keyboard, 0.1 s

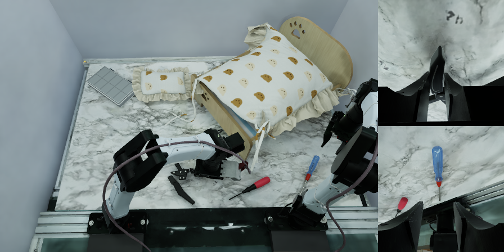R 477 818 389, -1 100 -2, 83 0 -56, 47. L 22 920 336, -3 100 1, -17 0 -99, 20. Camera 957, -1 87 50, 100 2 0

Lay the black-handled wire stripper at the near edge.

L> f2 x20
